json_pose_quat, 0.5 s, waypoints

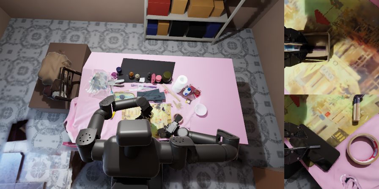R 149 -263 75, 0 0 -100, -58 -81 0, 23. L 278 -70 21, 0 0 -100, 68 73 0, 19. Camera 45 -43 1295, 33 2 -94, 6 -100 0
{"right": {"position": [0.149, -0.263, 0.075], "rotation": [0.002, -0.952, 0.306, -0.001], "gripper": 0.023}, "left": {"position": [0.278, -0.070, 0.021], "rotation": [0.001, 0.366, 0.931, 0.000], "gripper": 0.019}}

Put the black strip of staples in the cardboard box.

{"right": {"position": [0.149, -0.263, 0.074]}, "left": {"position": [0.276, -0.073, 0.055], "rotation": [0.000, 0.363, 0.932, 0.000], "gripper": 0.052}}
